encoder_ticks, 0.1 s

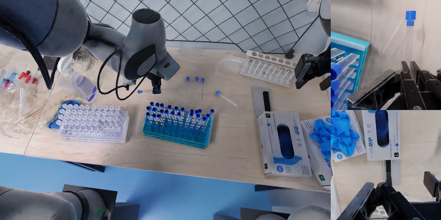R joints -31 -36 27 -146 16 113 -15, 373 -310 298, 0 0 -100, -1 100 0, 54. L joints -1 15 -21 -136 12 150 48, 469 116 63, 0 2 -100, 98 19 1, 10. Camera 73 -2 718, 42 10 -90, 12 -99 -6
1700,1641,2350,385,2234,3333,1874,54,2041,2224,1814,502,2182,3754,2599,10

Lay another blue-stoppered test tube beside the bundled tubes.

1700,1641,2350,385,2234,3333,1874,54,2072,2268,1757,554,2222,3731,2935,0
